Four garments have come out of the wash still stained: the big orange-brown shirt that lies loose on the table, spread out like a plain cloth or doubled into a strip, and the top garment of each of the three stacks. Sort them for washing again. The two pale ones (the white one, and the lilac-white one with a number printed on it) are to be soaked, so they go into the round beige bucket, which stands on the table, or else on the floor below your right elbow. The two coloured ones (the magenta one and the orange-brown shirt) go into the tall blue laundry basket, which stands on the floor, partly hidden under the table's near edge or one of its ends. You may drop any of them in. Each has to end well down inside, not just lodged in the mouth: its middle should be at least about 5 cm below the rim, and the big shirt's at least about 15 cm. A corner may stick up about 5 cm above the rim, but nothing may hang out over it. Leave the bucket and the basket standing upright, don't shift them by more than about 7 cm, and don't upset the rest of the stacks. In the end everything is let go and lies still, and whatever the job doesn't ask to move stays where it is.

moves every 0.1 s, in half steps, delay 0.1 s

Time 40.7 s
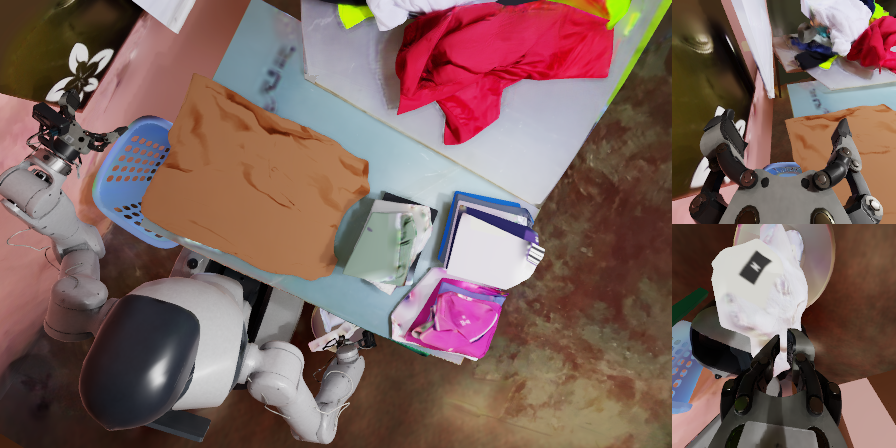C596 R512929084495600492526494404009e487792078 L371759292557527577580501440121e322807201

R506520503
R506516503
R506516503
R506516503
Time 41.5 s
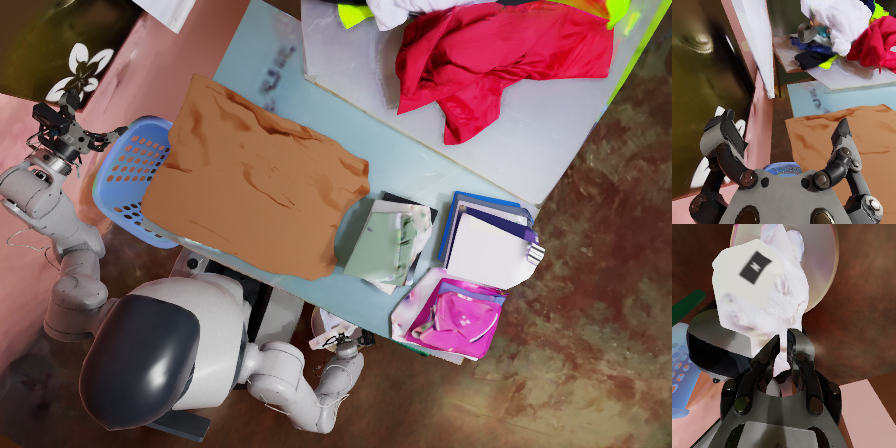C596 R512934084495600492526494404009e487797082 L371759292557527577580501440121e322807201

R506500503
R506500503
R506500503
R505500502
R504500503
hold
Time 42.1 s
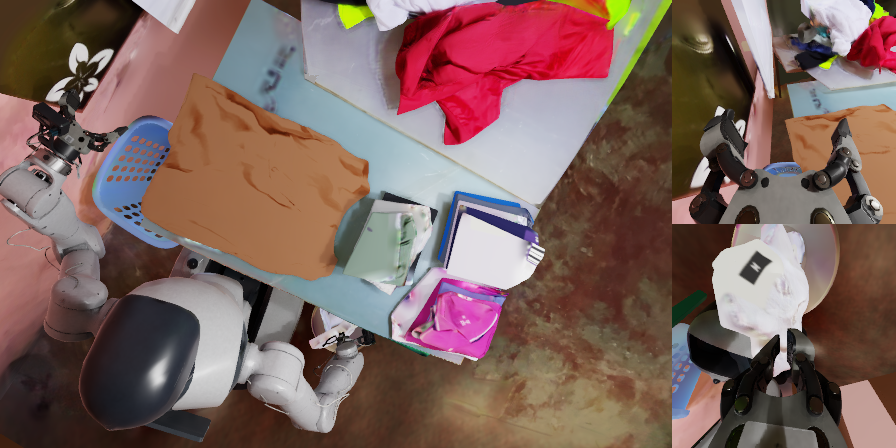C596 R512935084495600493526494404009e487798082 L371759292557527577580501440121e322807201

hold
hold
R500500500499500498532
R500500500499500498532
R500500500500500500525
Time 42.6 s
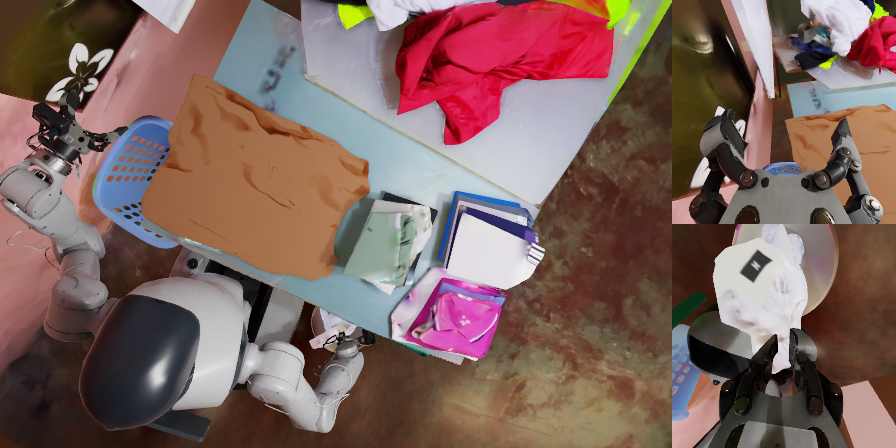C596 R513935084496600493526494404024e487798082 L371759292557527577580501440121e322807201

R499500498500500500506
hold
hold
hold
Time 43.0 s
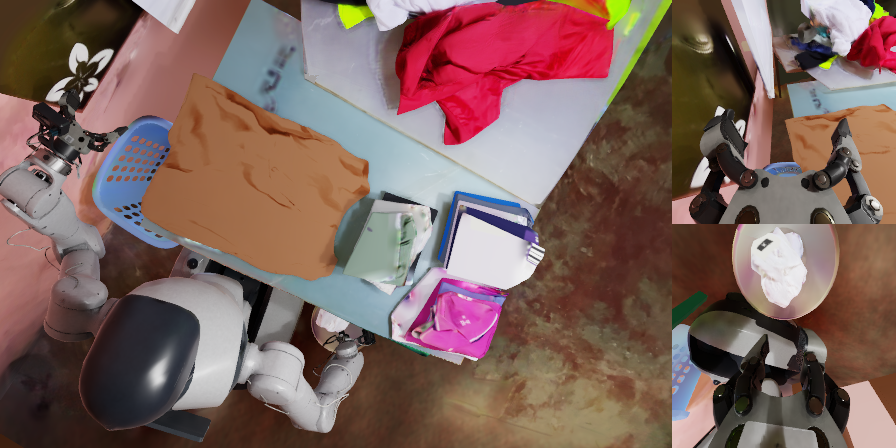C596 R512935084496600493526494404040e487798082 L371759292557527577580501440121e322807201

hold
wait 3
R502484499
R503466501503502496500
R506434499505506493500
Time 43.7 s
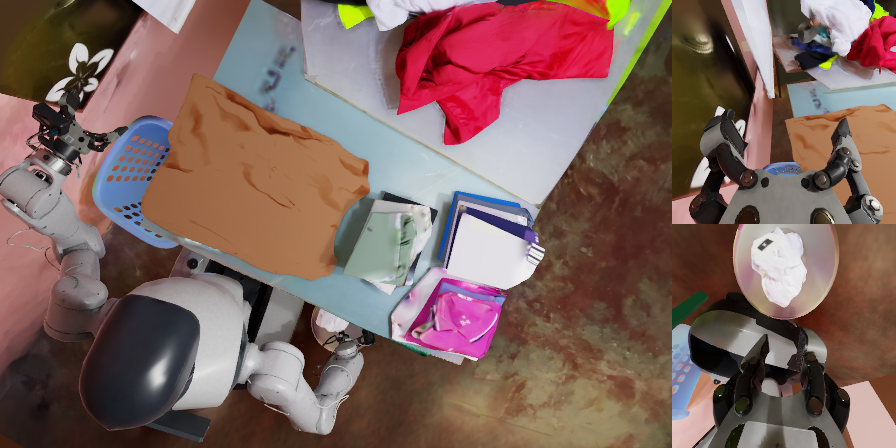C596 R513933085497600493525494403040e486795080 L371759292557527577580501440121e322807201

R508412498507508492500
R515394494508506489500
R522384495507506487500
R528382494507506487500
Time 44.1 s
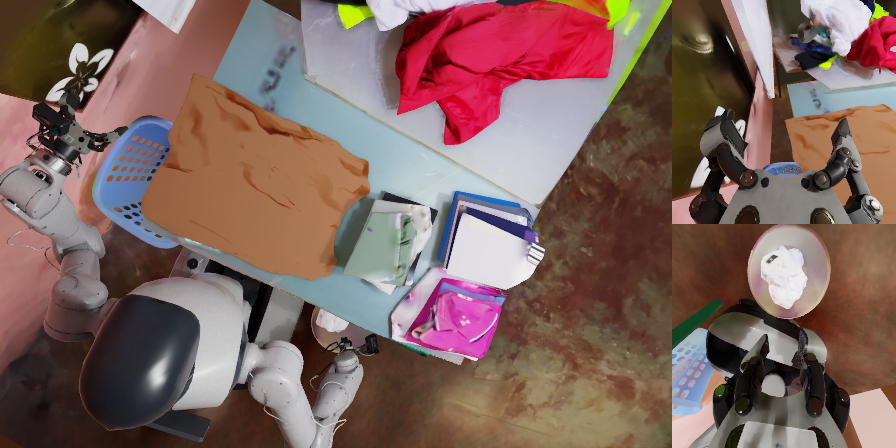C596 R516915085504600499520498402040e483780070 L371759292557527577580501440121e322807201

R534382495507504487500
R538384495506502485500
R541386496504502486500
R539386497505500488500
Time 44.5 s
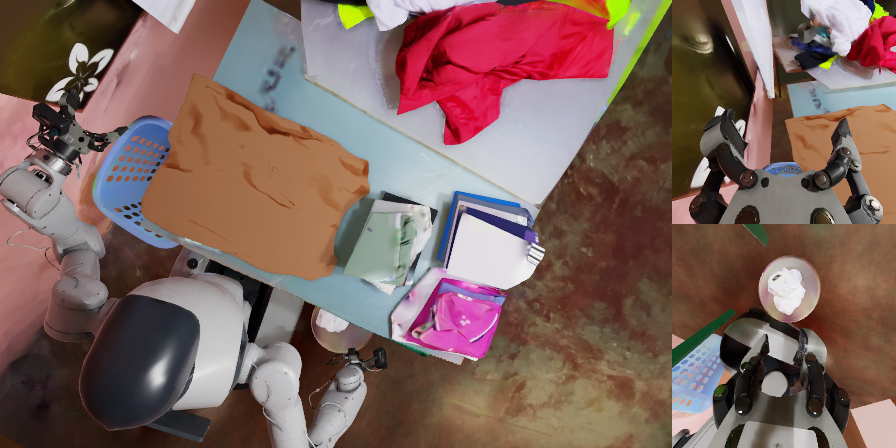C596 R523891085514599503517501402040e478761063 L371759292557527577580501440121e322807201

R540386499505500488500
R539386497502500487500e461426499
R539386501502498487500
R540386503502496487500
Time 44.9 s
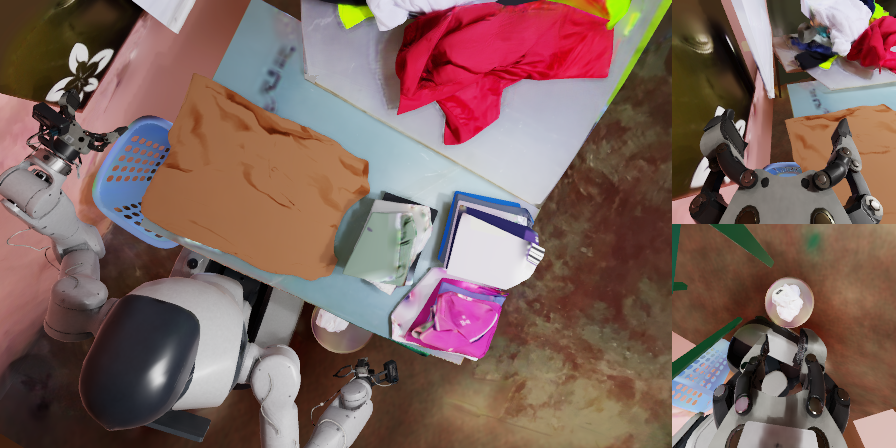C596 R532868086523597507518503402040e472745062 L371759292557527577580501440121e322807201

R539386501501496488500
R540384503501496490500
R541386505501494490500
R544386506500494491500
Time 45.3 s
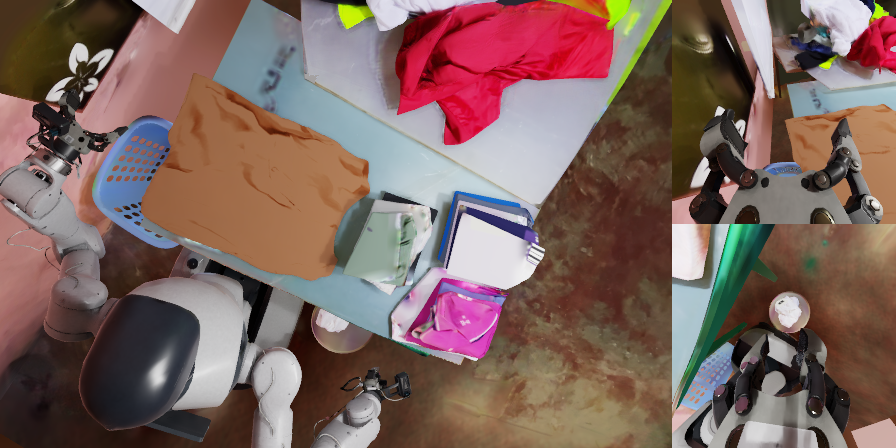C596 R540845087530595510521503402040e465732064 L371759292557527577580501440121e322807201

R545388507501494493500
R551388514501492493500
R552390517498492492500
R555398522498492492500
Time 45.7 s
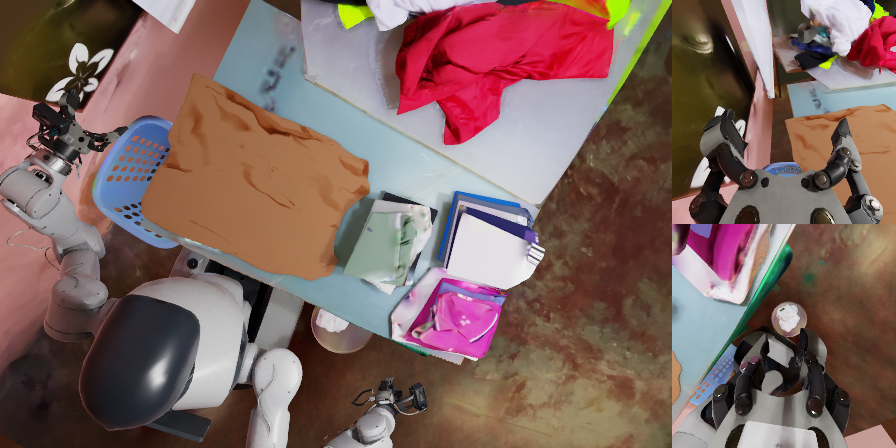C596 R549823090533593512526503404040e462723068 L371759292557527577580501440121e322807201

R555406527499492494500
R559418538500492496500
R565426549501492497500
R560448552499492498500
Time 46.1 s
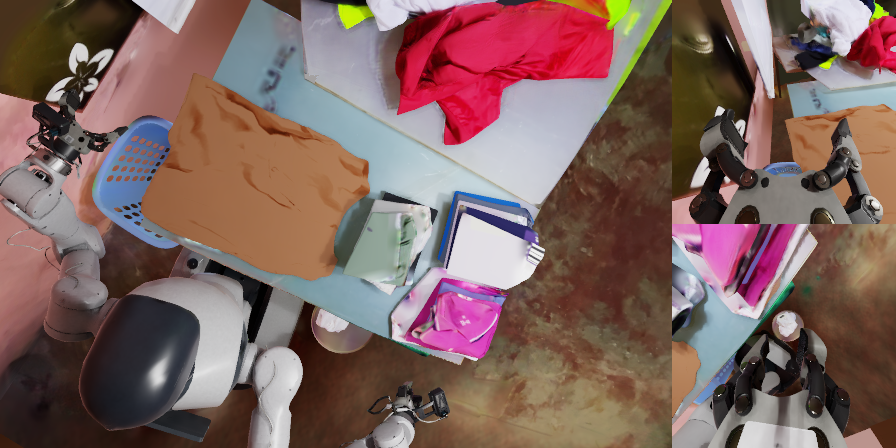C596 R561804097536592514531502405040e466718070 L371759292557527577580501440121e322807201

R554464550499494498500
R546474552500494500500
R547480554
R548488556498496501500
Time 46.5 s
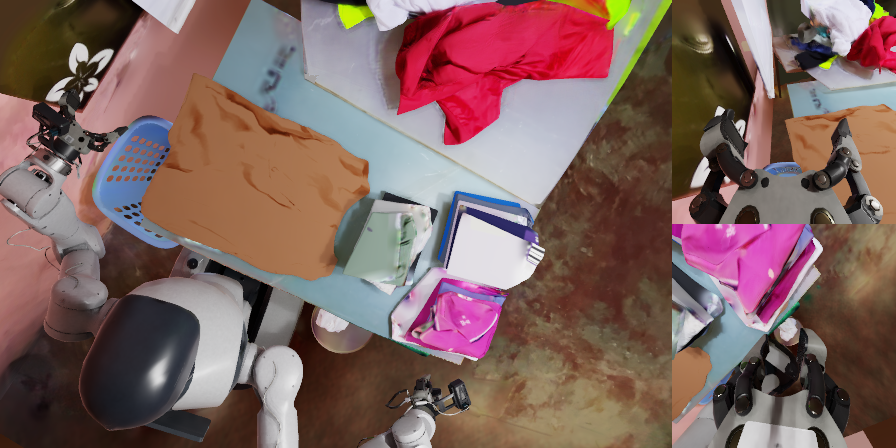C596 R572796107537592515535501406040e477716072 L371759292557527577580501440121e322807201

R547492557498494501500
R546498559
R544504560
R543506563501496502500
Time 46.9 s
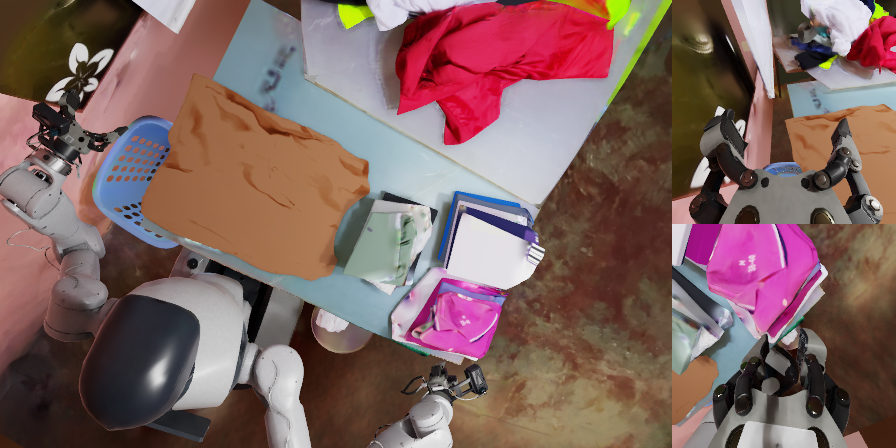C596 R581794117537592515537500407040e489716076 L371759292557527577580501440121e322807201

R542512561
R544516560498496501500
R541518559
R523512538
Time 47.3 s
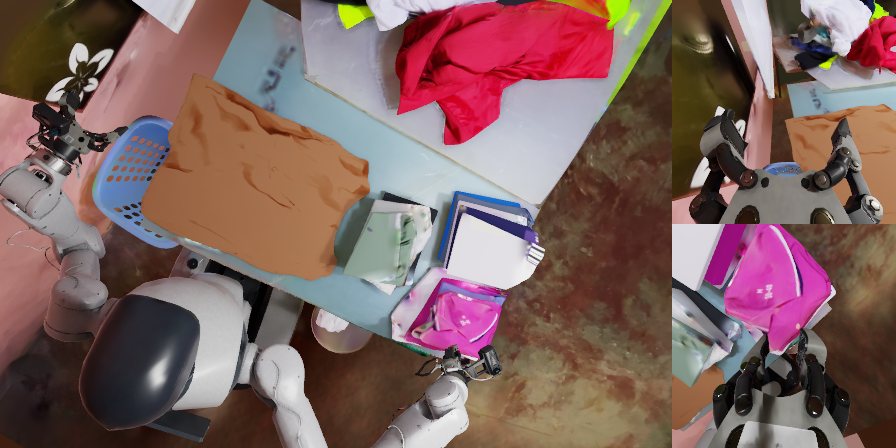C596 R590796129536592515539500408040e501718080 L371759292557527577580501440121e322807201

R518518529
R522522529
R520524532
R516518525
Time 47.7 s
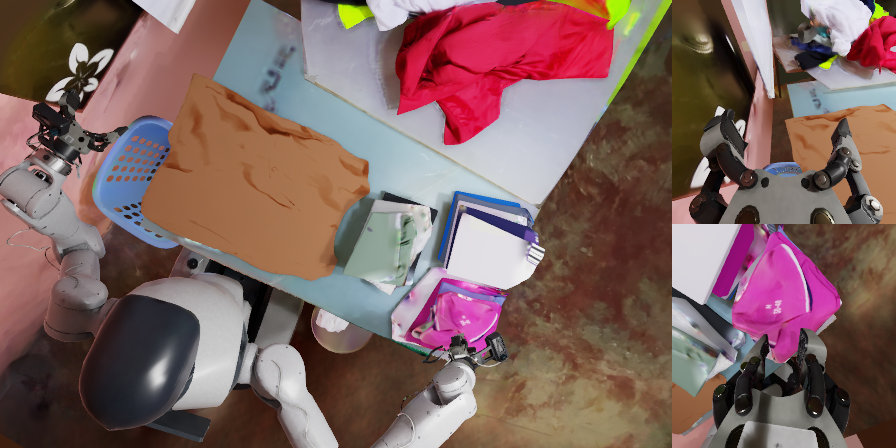C596 R595800135536592515539500408040e508720084 L371759292557527577580501440121e322807201

R512512518
R508514511
R507516508
R503516505
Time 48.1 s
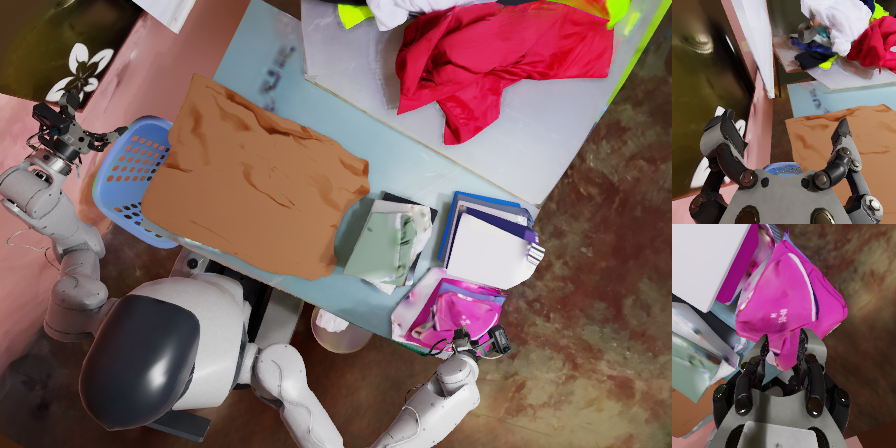C596 R597802139536592515540500408040e511722086 L371759292557527577580501440121e322807201

R502516504
R502516504501498502500
R504516503
R504514503
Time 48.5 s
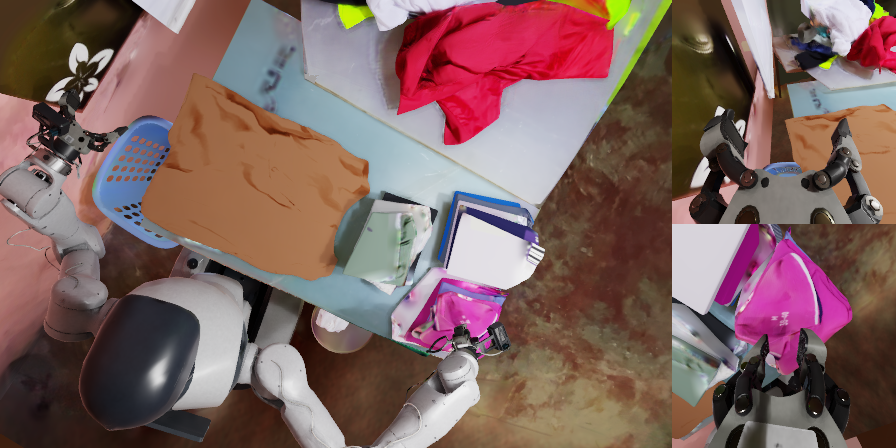C596 R598805140535592516540500408040e513723087 L371759292557527577580501440121e322807201

R501508502
R498504501
hold
hold
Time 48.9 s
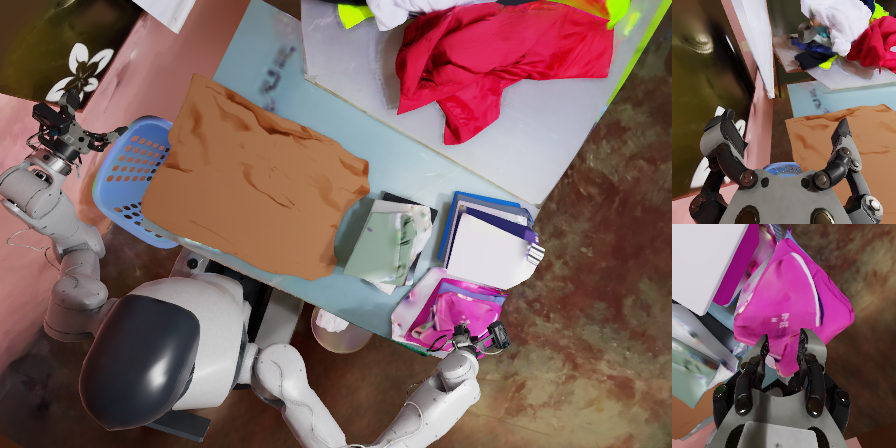C596 R598806140535592516540500408040e513724087 L371759292557527577580501440121e322807201

R500508500
R502512499498502501500
R500510500
R502510499
R502514499
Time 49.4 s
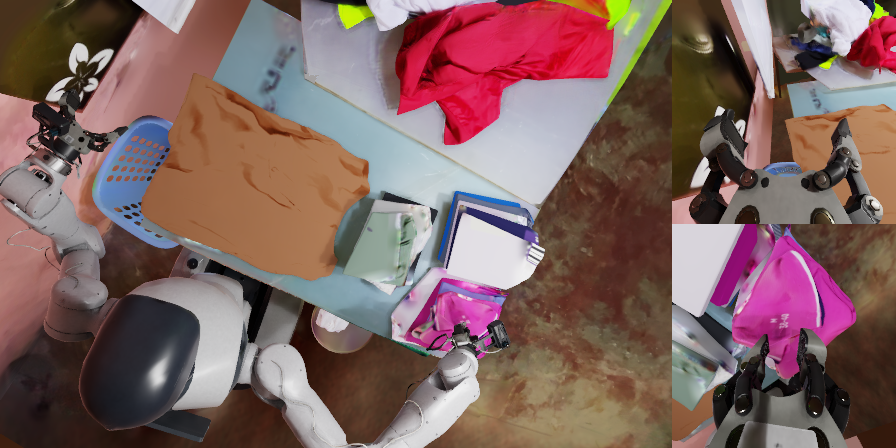C596 R598807140535592515540500408040e514725087 L371759292557527577580501440121e322807201

R501512497
R499512498500502500500
R502512499
R500512500
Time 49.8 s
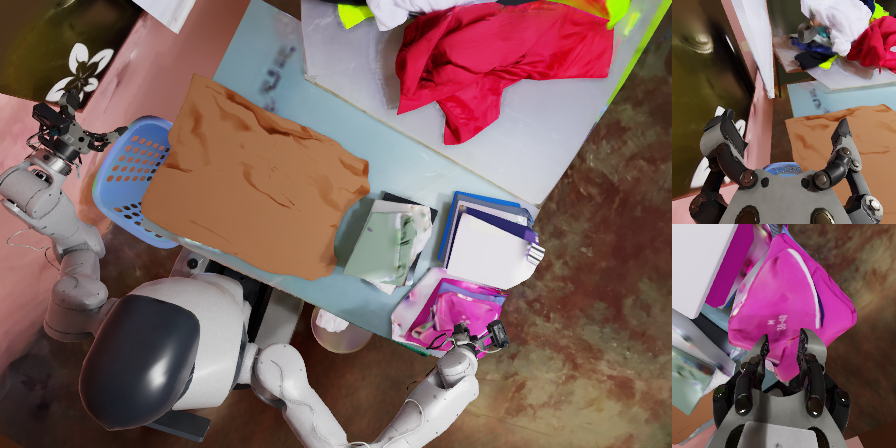C596 R599809139536592515539500408040e515725088 L371759292557527577580501440121e322807201

R501510502
R502512499500502500500
R500510500
R500510500
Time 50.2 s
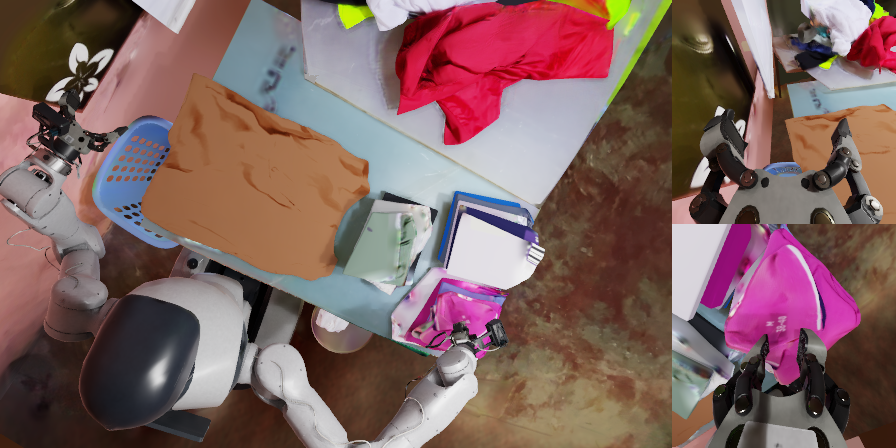C596 R599811139536592514538499408040e515726088 L371759292557527577580501440121e322807201

R501512502
R499516503
R500514500
R500514500
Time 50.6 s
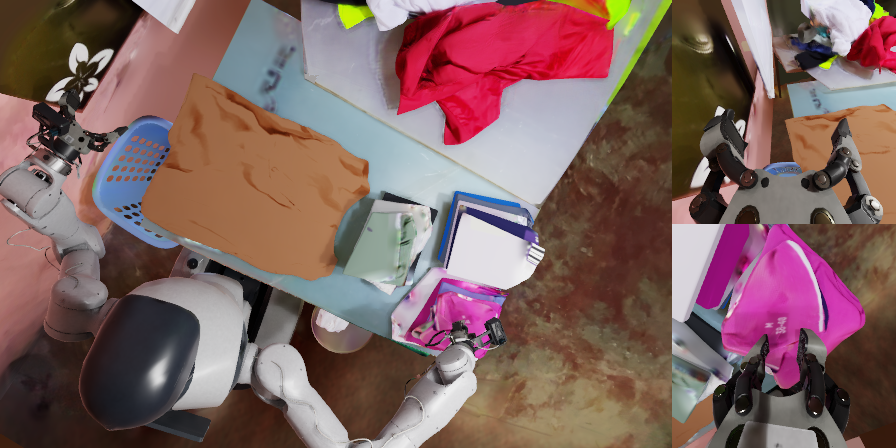C596 R599814139536592514538499408040e516727088 L371759292557527577580501440121e322807201

R500514500
R499514503
R501514502
R500514500
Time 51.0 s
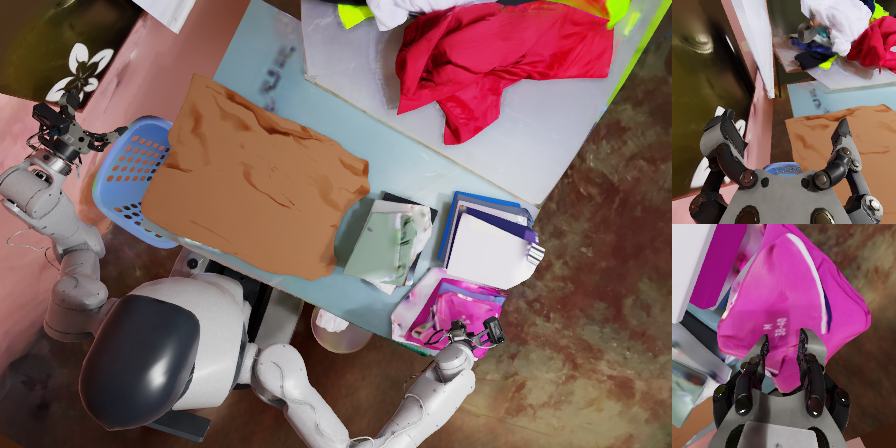C596 R599816139536592514538499408040e516727088 L371759292557527577580501440121e322807201

R500514500
R498516501
R498518501
R500500500
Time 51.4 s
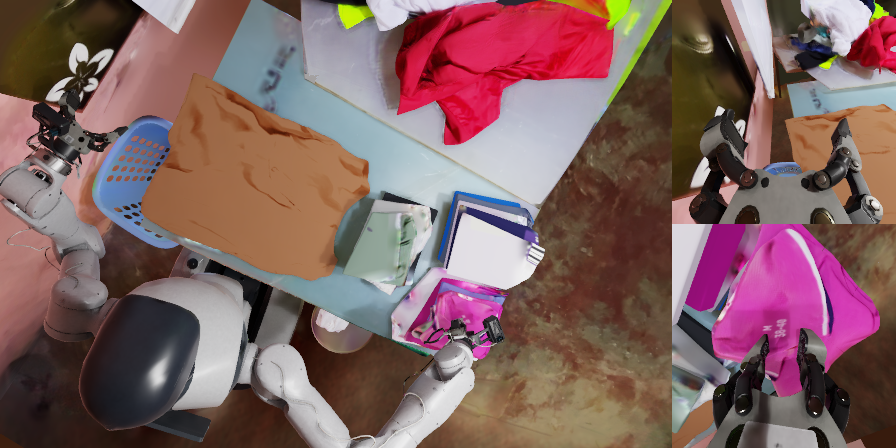C596 R599818139536592514538499407040e517728089 L371759292557527577580501440121e322807201

R500500500
hold
hold
R498504501500500500460
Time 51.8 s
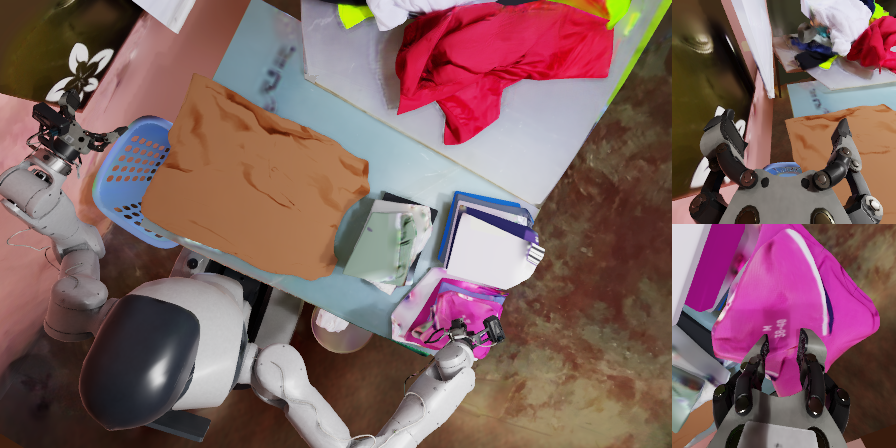C596 R599818139536592514538499407040e517728089 L371759292557527577580501440121e322807201

R498504501500500500460
R497504499500500500474
R497504499500500500491
R497502499500500500491
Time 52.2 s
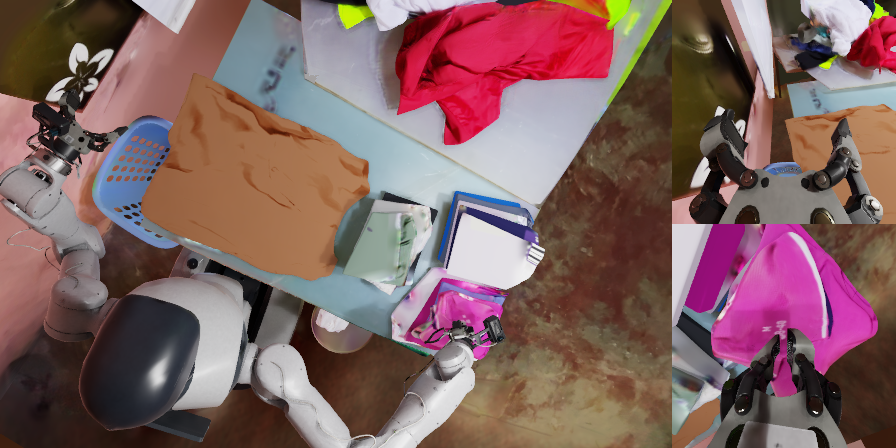C596 R600818139537592514538499407009e517728089 L371759292557527577580501440121e322807201

R497502499500500500491
hold
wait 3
R497476504503492496491
R496450505505482493491
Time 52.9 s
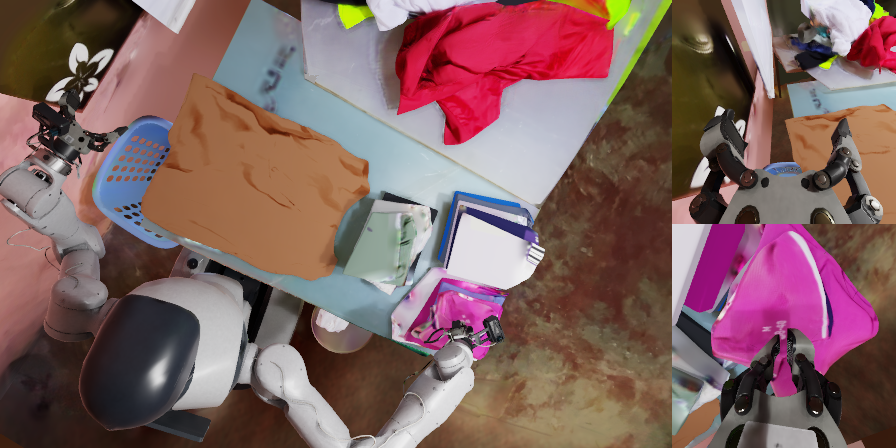C596 R599818139537592515539499408009e516728088 L371759292557527577580501440121e322807201

R490418515508474486491
R483396523511468483491
R471392534513466482491
R465394537513468482491
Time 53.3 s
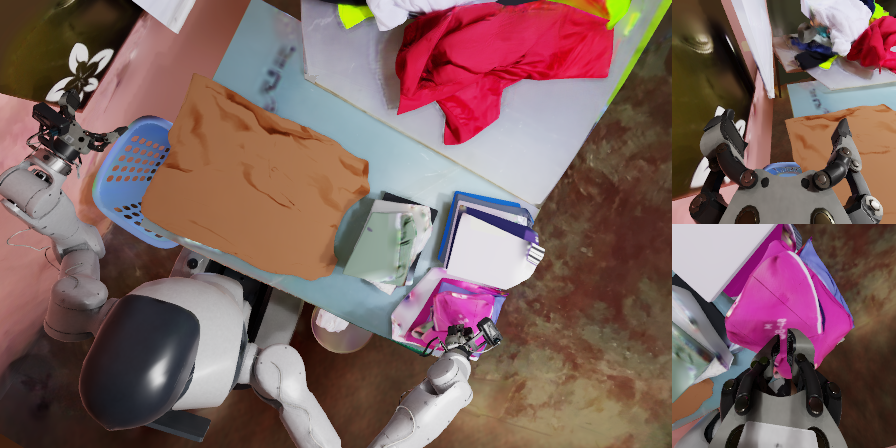C596 R594804143538588528557501418009e509724083 L371759292557527577580501440121e322807201

R457402546514468483491
R452408549516468484491
R445416555517466486491
R444420556517468486491
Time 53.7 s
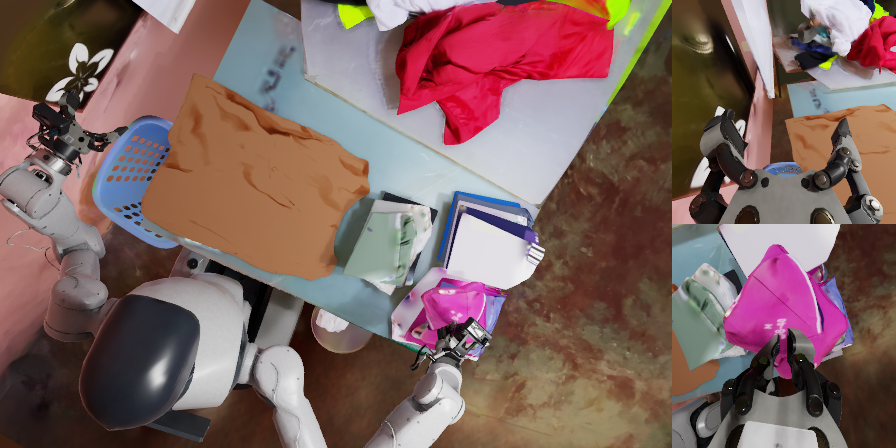C596 R584787153537581546576502435009e499722077 L371759292557527577580501440121e322807201

R448434551515472490491
R451448545514474492491
R454454541512476493491
R453458544512478493491
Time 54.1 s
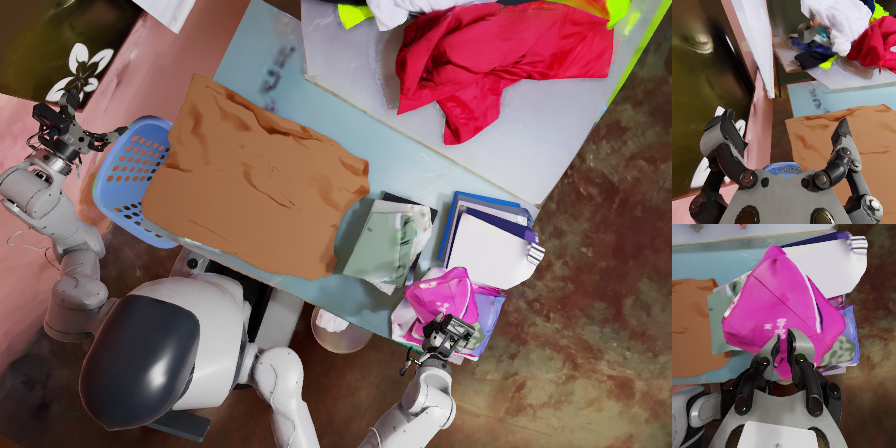C596 R572776163530574560588503452009e494723073 L371759292557527577580501440121e322807201

R450462546512476493491
R450466546513476495491
R450468546513476495491
R447472545513476495491
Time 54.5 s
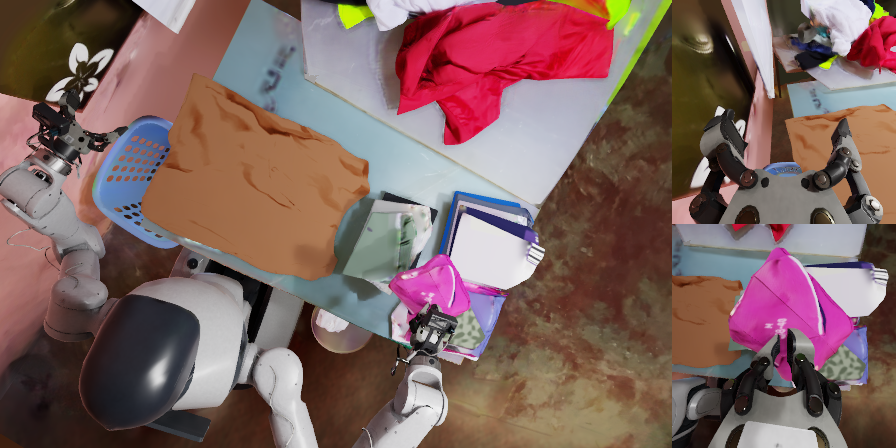C596 R561771171521569569595504468009e492726072 L371759292557527577580501440121e322807201

R447476545514476497491
R445480546512476498491
R443484547512474498491
R443486547512474498491
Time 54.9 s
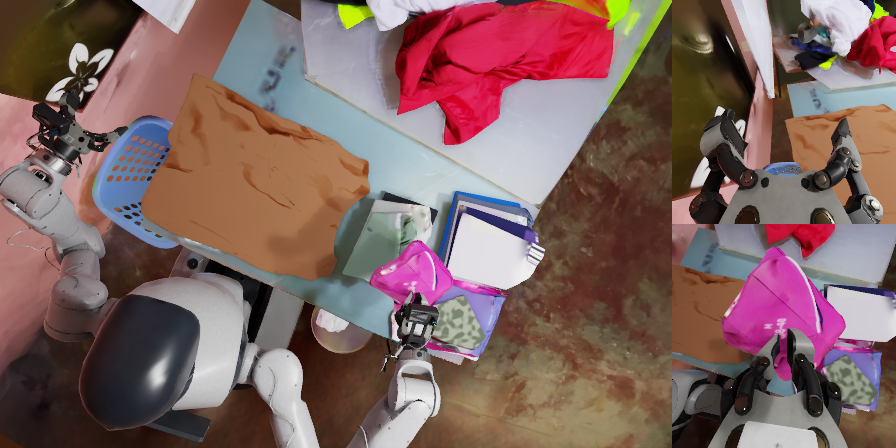C596 R550768180509563577599505485009e493729071 L371759292557527577580501440121e322807201

R444490544513476500491
R440492544512474501491
R440492544511474499491
R440494544511476499491
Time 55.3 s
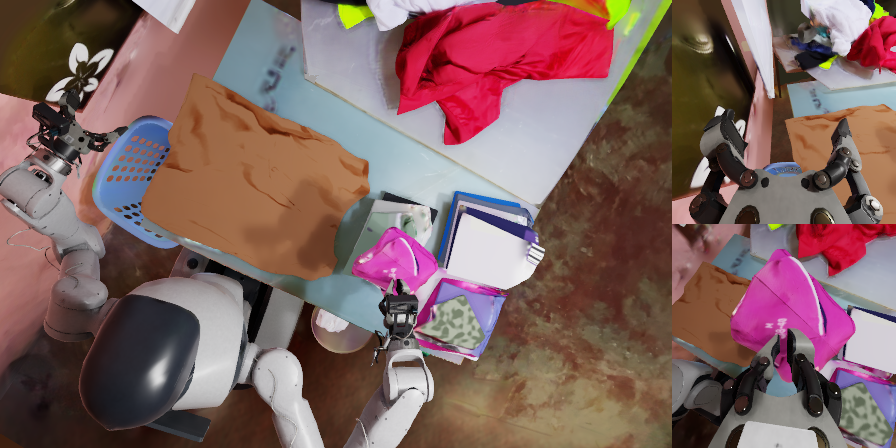C596 R537768189494557582600506504009e497733071 L371759292557527577580501440121e322807201

R439496542512476501491
R439498542510474501491
R439498542510474501491
R437498543510476501491
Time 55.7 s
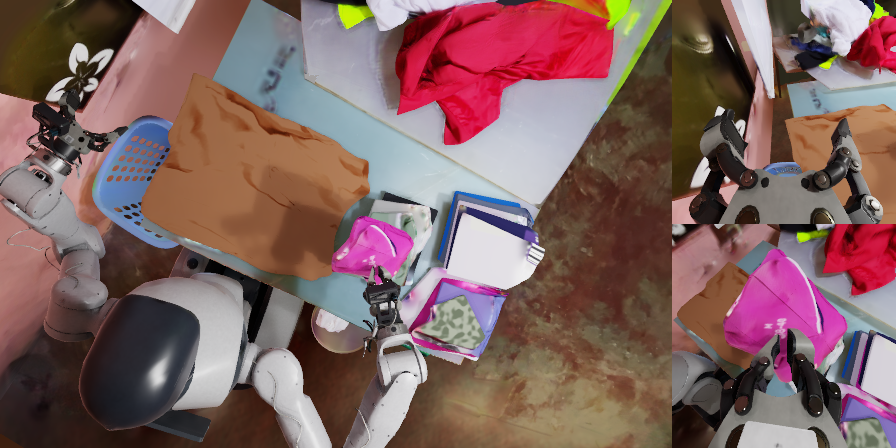C596 R525768197479552583598506521009e503736074 L371759292557527577580501440121e322807201

R438500541511476503491
R437500539511476503491
R435500540508476502491
R434498538508476502491
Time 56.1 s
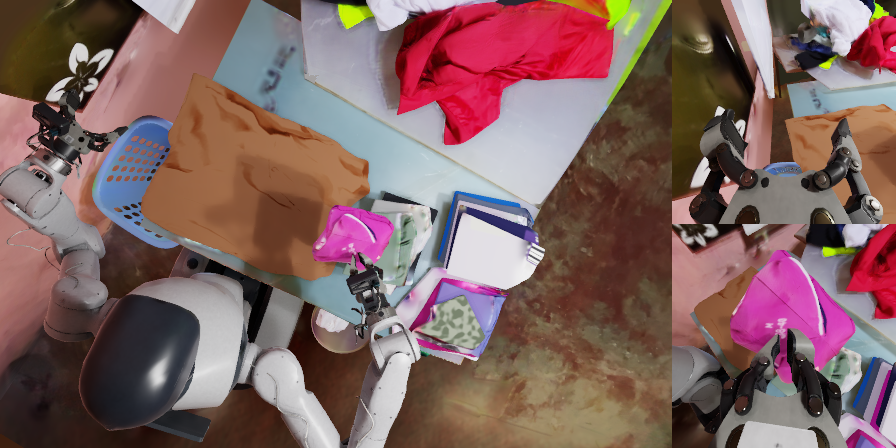C596 R512770205464547581593506537009e510740078 L371759292557527577580501440121e322807201

R434496538509478504491
R433498536509478504491
R436498537508478502491
R435498535508478502491
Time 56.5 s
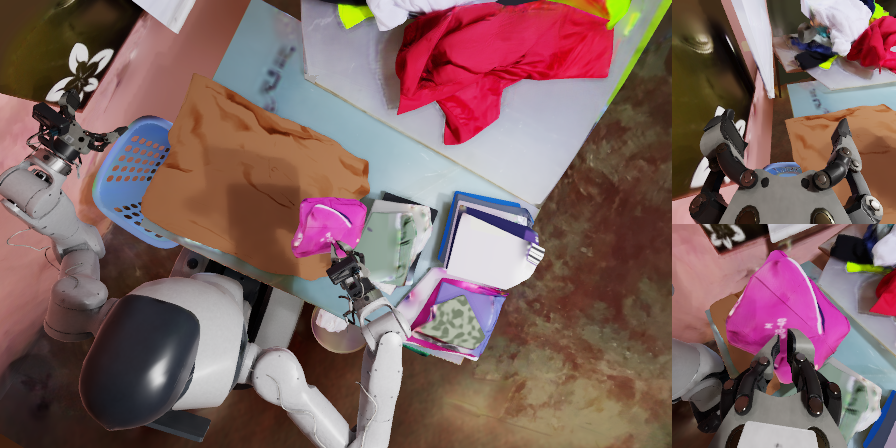C596 R499771212451542576585506552009e518743085 L371759292557527577580501440121e322807201

R433498536509480504491
R432498534507480505491
R431500533506480503491
R431500533506480503491
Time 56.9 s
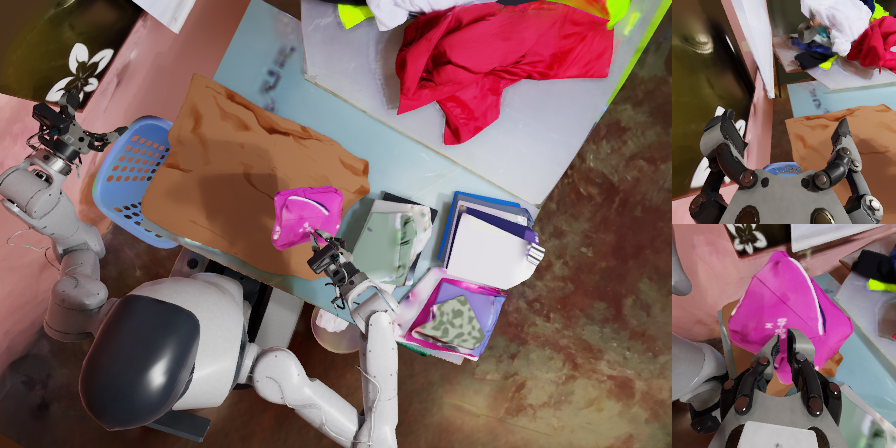C596 R486771218440538570577505563009e526747095 L371759292557527577580501440121e322807201

R430500531507480505491
R433502532506482506491
R432504530505484504491
R432502530505484504491
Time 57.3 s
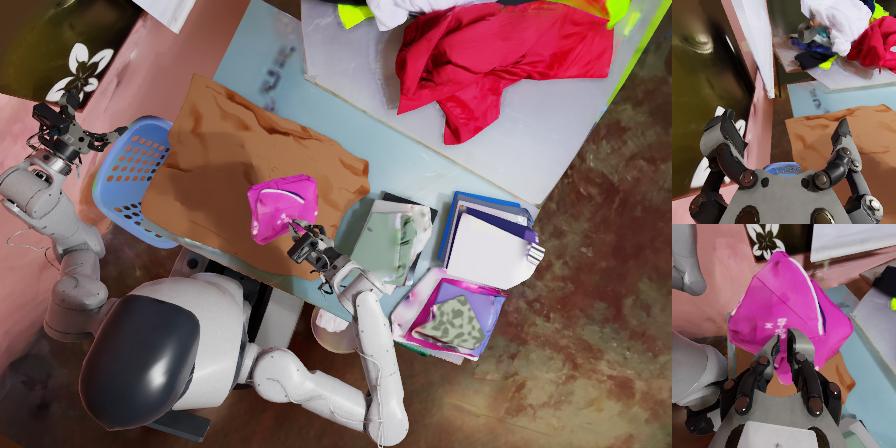C596 R472773224430534563568505573009e533752107 L371759292557527577580501440121e322807201

R431502528505484504491
R431504528505484504491
R430504527505484504491
R432506526505486504491
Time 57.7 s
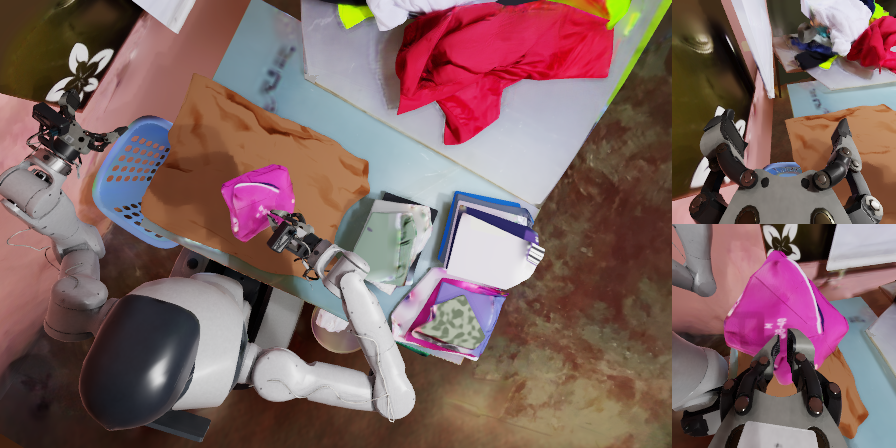C596 R458774229423531556560504580009e536757121 L371759292557527577580501440121e322807201

R431508524504488503491
R431510524502488504491e495546571
R430510522502490504491e491550571
R428510523503492505491
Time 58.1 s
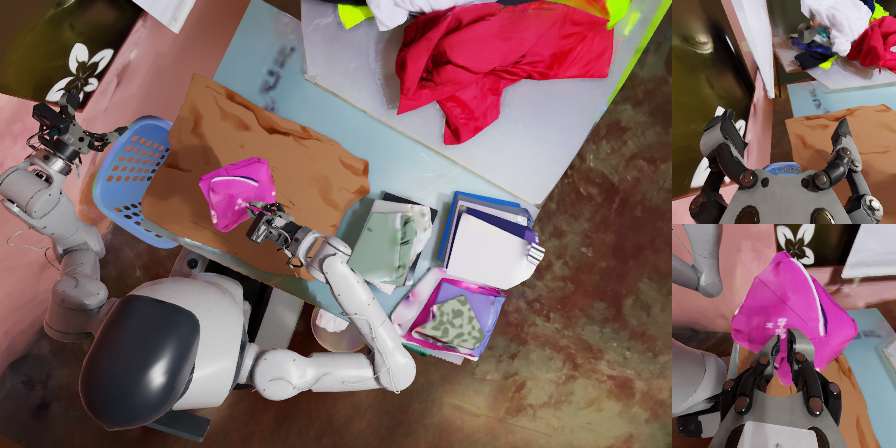C596 R444778234418530549553504585009e537764135 L371759292557527577580501440121e322807201

R428510519502490504491
R431512519502490504491
R431514519504492503491
R431514519502492504491
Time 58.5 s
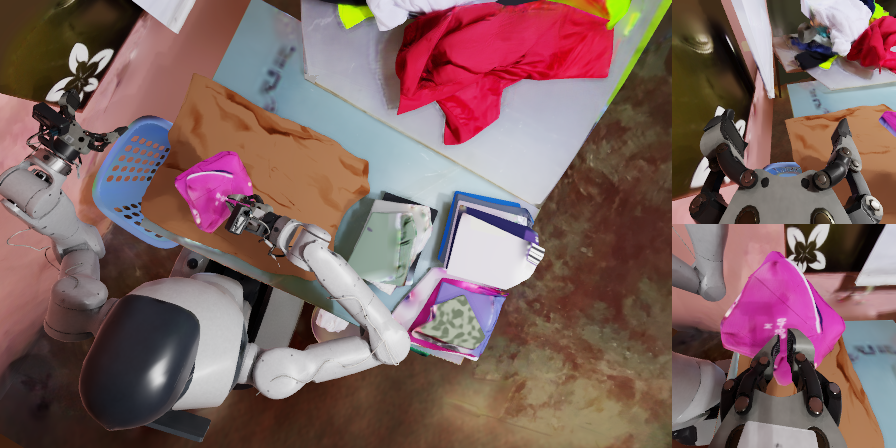C596 R430781238415529545547503588009e534771148 L371759292557527577580501440121e322807201

R430514518501492502491
R430516518
R429516516501494502491e462538555
R431518515502494504491e458540552
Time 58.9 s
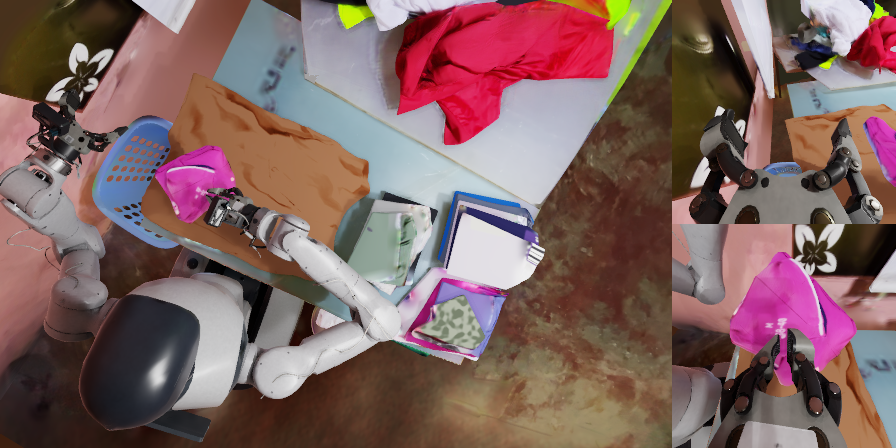C596 R417786241414529541544503590009e528777160 L371759292557527577580501440121e322807201

R430516518502496504491
R431516515501496502491
R431518515501496502491
R431518515501496502491
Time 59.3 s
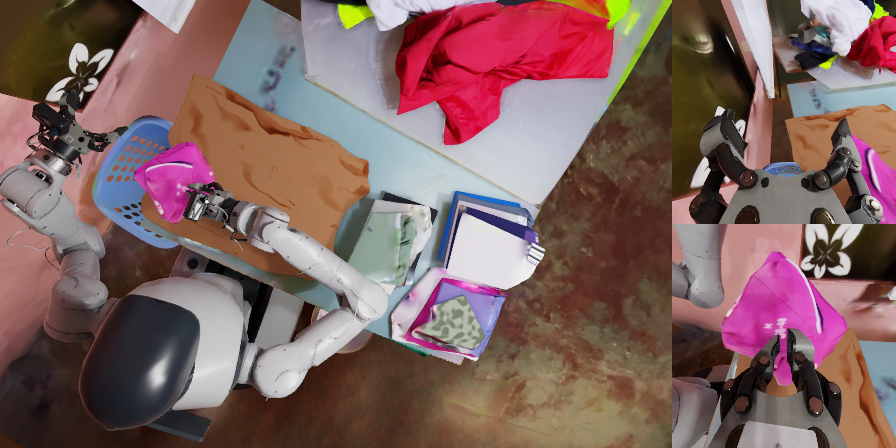C596 R403790244412528539541502591009e520783170 L371759292557527577580501440121e322807201

R431518515
R431518515499498503491
R431518515499496503491
R431518515e442528531
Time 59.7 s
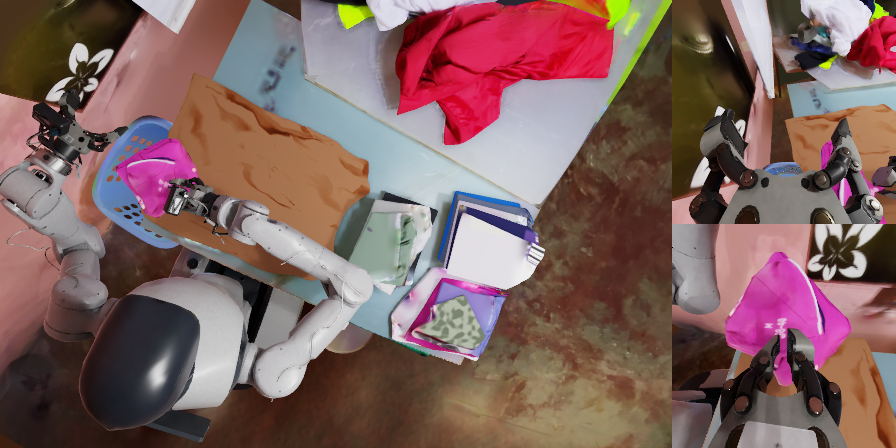C596 R389795246411528536539502592009e510787178 L371759292557527577580501440121e322807201

R432518517e438530529
R429518516
R431518515501498502491
R430518513
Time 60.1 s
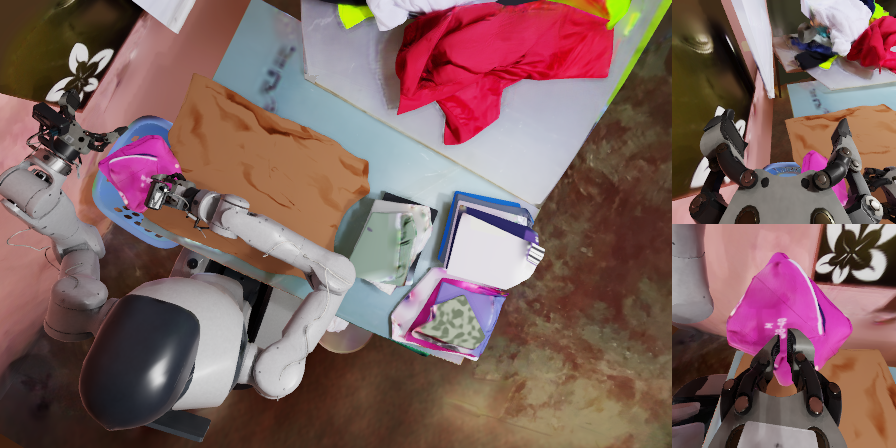C596 R376800249411528536538502593009e499791184 L371759292557527577580501440121e322807201

R431520515
R431520515
R431520515
R430520513
